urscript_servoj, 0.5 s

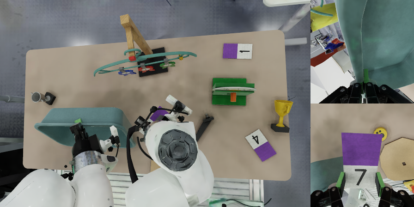R joints 39 -13 -5 -129 17 127 63, 414 -72 194, 4 32 -95, -60 -75 -28, 61. L joints -56 -16 5 -136 60 105 -1, 433 188 217, 63 53 -57, -66 -2 -75, 4. Camera 467 -210 860, 5 19 -98, 1 -98 -19
servoj([0.6758, -0.2344, -0.0870, -2.2551, 0.3000, 2.2121, 1.1056]) # right
rq_move(77) # right
servoj([-0.9805, -0.2743, 0.0850, -2.3722, 1.0544, 1.8376, -0.0169]) # left
rq_move(244) # left

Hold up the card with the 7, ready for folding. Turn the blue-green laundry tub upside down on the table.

servoj([0.7272, -0.4045, -0.1387, -2.3237, 0.3468, 2.1708, 0.7337]) # right
rq_move(195) # right
servoj([-0.9786, -0.2340, -0.0183, -2.4619, 1.3281, 1.7347, -0.4242]) # left
rq_move(254) # left
